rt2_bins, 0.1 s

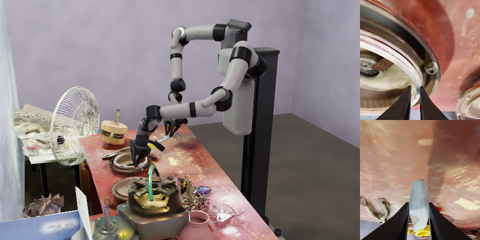R 329 -65 67, 39 22 -90, -57 82 -4, 22. L 560 171 52, 28 2 -96, -8 100 0, 10. Camera 912 1700 821, -32 -88 -34, -94 34 0

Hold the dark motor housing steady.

0 124 125 126 128 128 128 255 128 128 128 128 128 128 255
